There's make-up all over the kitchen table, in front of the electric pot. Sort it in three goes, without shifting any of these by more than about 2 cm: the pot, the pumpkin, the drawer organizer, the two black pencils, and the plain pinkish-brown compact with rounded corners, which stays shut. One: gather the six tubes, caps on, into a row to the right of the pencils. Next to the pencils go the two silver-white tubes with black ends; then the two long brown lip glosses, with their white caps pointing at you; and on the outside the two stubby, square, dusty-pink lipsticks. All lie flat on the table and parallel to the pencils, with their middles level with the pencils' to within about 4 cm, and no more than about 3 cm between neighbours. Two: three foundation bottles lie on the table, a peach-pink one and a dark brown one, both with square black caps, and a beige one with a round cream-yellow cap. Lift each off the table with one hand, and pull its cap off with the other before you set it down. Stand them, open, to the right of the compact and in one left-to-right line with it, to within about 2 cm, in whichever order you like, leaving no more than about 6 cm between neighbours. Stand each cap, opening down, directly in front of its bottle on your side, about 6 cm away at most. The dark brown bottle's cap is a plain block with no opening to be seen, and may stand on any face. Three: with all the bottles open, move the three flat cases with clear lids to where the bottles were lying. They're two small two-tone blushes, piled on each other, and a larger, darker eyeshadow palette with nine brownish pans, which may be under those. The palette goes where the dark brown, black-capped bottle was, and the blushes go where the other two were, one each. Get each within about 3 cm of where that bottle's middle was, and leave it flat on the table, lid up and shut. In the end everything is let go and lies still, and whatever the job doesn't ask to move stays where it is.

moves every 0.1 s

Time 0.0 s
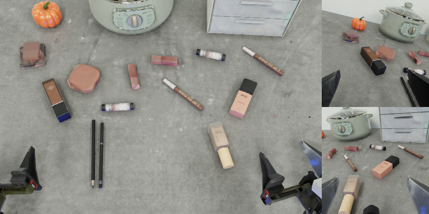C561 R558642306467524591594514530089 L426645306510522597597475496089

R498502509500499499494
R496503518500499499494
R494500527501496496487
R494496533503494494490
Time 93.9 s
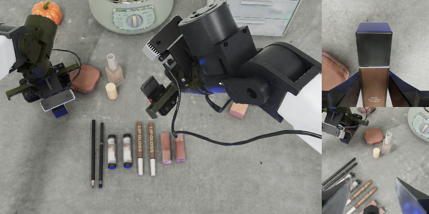C561 R497613329446573542562501578056 L434665352490598516412499453032

L517491494500497496490
L525488492499492490490
L527488491498488486490
L523491491497486483490
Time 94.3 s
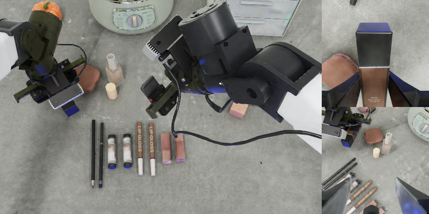C561 R497613329446573542562501578056 L442660350501599515418510444032

L520492492497485483490
L519493494498485482490
L518493493497485482490
L518494493497485482490
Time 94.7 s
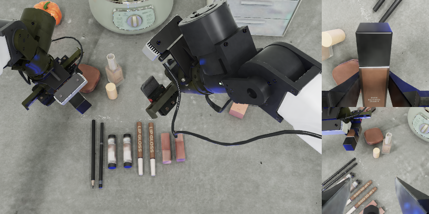C561 R497613329446573542562501578056 L448657348519597515433524430032

L519494494497485482490
L519493495498485481490
L519493495498485481490
L519492496498485481490
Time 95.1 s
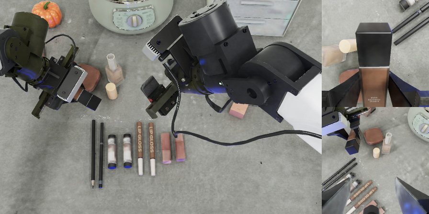C561 R497613329446573542562501578056 L452654346534592518450534420032

L520492496498485480490
L520491496498485480490
L520490497498485480490
L520490498498485480490
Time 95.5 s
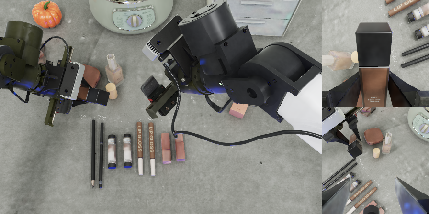C561 R497613329446573542562501578056 L458651344549584524475540412032

L521490497498486480490
L522489497498486480490
L522488497498486480490
L521487498499486480490
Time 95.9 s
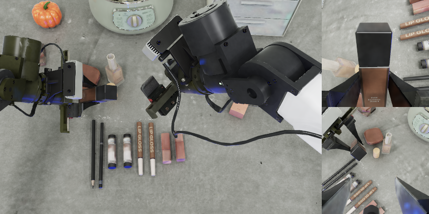C561 R497613329446573542562501578056 L464649342561571534504540409032

L521486498499486479490
L521486498499486479490
L520485498499486479490
L520485499500486480490
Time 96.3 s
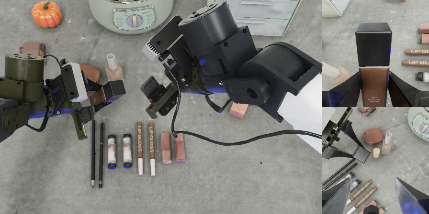C561 R497613329446573542562501578056 L470646340568558545530534411032

L519484499500486480490
L518484500500486481490
L517484500500485481490
L517484500500485480490
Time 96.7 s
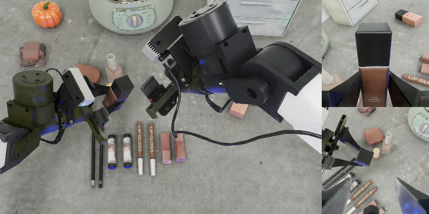C561 R497613329446573542562501578056 L477644338570544557552524418032

L516483500501485480490
L516481500501485480490
L516481499501484480490
L516481498501486483490
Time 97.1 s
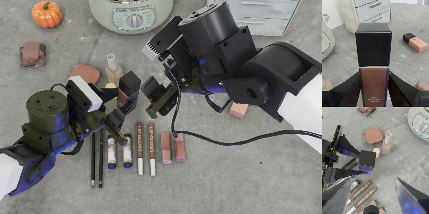C561 R497613329446573542562501578056 L483640336566531569569510429032

L514484498501489486490
L511486499501492489490
L508488499501494491490
L506490500502495493490
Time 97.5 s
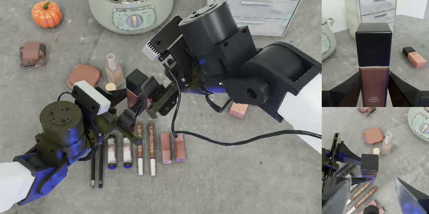C561 R497613329446573542562501578056 L488637335563525574576502435032

L505491500502496495490
L505491499502498496490
L506491499502498496490
L507490499502498496490
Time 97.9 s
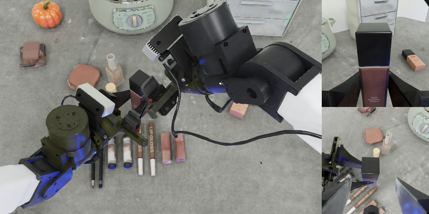C561 R497613329446573542562501578056 L490637334561524575578500437032

L506489500503498496490
L504490502503499497490
L502491502503499497490
L501491502503499497490
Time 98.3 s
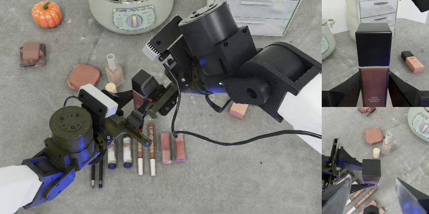C561 R497613329446573542562501578056 L491636334561524576578500437032

L501491502503499497490
L501491502503500497490
L501491502503500497490
L501494501
L500497501
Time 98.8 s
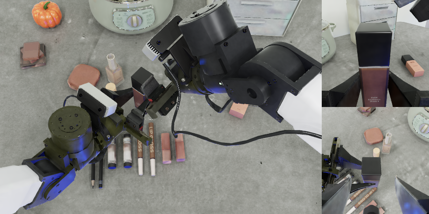C561 R497613329446573542562501578056 L491634334561521576578500438032

hold
hold
hold
hold
R494507504
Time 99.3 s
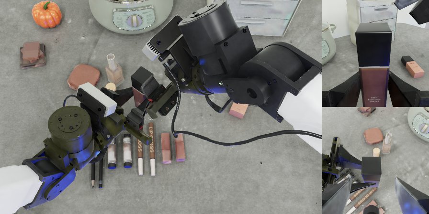C561 R496614329446573542562501578056 L491634334561520577578500438032

R488514508500499499500
R485517510
R485516510501498499500
R488510508
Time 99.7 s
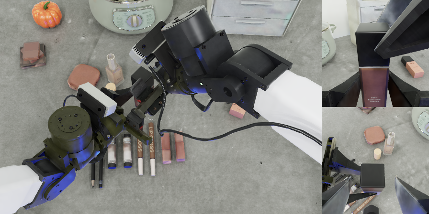C561 R491620332447574541561501579056 L491634334561520577578500438032

R492507505
R496501503502499500460
R498500502501500500460
R499500501501500500460
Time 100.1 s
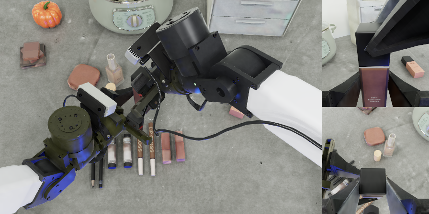C561 R490621333446574541561500579030 L491634334561520577578500438032

R499500500501500500470
R499500500501500500471
R499500500500499500471
hold
